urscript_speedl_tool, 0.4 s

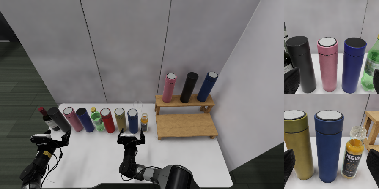R -52 756 395, 1 20 98, 100 -1 -1, 97. L -430 705 358, 0 30 96, 100 1 0, 97. Camera 962, 0 75 66, 100 -1 0

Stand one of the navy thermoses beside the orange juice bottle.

speedl(in_tool([0.004, 0.001, -0.001, 0.00, 0.01, 0.00]), a=5) # right
rq_move(0) # right
speedl(in_tool([0.000, 0.000, 0.000, 0.00, 0.00, 0.00]), a=5) # left
rq_move(0) # left
